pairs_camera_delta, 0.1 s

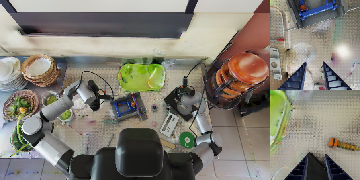R 352 -11 1241, -3 -31 95, 100 4 5, 36. L -246 102 1050, 9 34 94, 7 94 -35, 35. Camera 1171, 2 -41 -91

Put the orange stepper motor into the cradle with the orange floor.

R: position x=+34 y=-9 z=+9 rotation rx=+2.9 ry=+1.4 rz=+8.5 grip=-1 | L: position x=+0 y=+0 z=+0 rotation rx=+0.0 ry=-0.1 rz=-0.1 grip=-1
